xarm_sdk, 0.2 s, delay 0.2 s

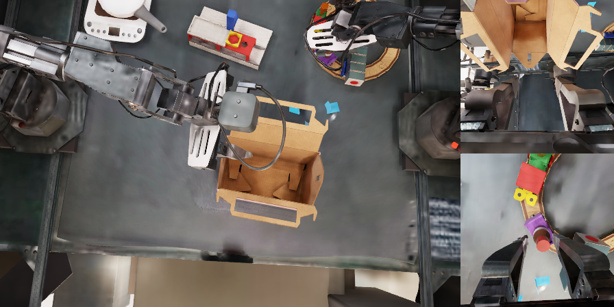R 183 -196 58, 21 4 -98, 13 -99 -1, 32. L -98 -10 279, -10 -71 -69, 99 -14 0, 49. Camera -259 20 928, 20 0 -98, 6 -100 1
right.set_servo_cartesian([183.0, -196.1, 58.3, -179.6, -12.0, 7.6])
right.set_gripper_position(397)
left.set_servo_cartesian([-97.8, -9.8, 278.9, 179.7, 46.0, 81.8])
left.set_gripper_position(605)

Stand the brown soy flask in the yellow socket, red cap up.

right.set_servo_cartesian([182.8, -195.4, 68.6, -179.7, -12.0, 7.5])
right.set_gripper_position(178)
left.set_servo_cartesian([-99.6, -9.7, 280.5, 179.8, 46.1, 81.9])
left.set_gripper_position(615)
